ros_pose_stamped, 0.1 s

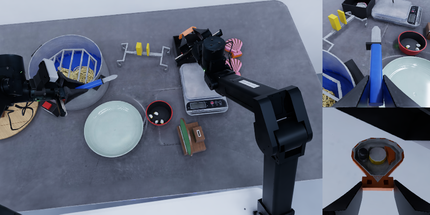R 608 -160 130, 95 22 -23, -30 89 -35, 38. L 411 192 162, 28 -79 -55, -94 -34 0, 15. Camera 60 -22 763, 40 -2 -92, -10 -100 -2
right_pose: {position: {x: 0.6078, y: -0.1602, z: 0.1297}, orientation: {x: -0.233, y: 0.749, z: -0.043, w: 0.619}}
right_gripper: {position: 0.0375}
left_pose: {position: {x: 0.4115, y: 0.1924, z: 0.1617}, orientation: {x: 0.721, y: -0.505, z: 0.387, w: 0.274}}
left_gripper: {position: 0.0147}

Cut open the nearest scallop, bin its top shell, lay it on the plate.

right_pose: {position: {x: 0.6098, y: -0.1660, z: 0.1353}, orientation: {x: -0.211, y: 0.746, z: -0.046, w: 0.630}}
right_gripper: {position: 0.0000}
left_pose: {position: {x: 0.4113, y: 0.1922, z: 0.1618}, orientation: {x: 0.721, y: -0.505, z: 0.386, w: 0.274}}
left_gripper: {position: 0.0000}
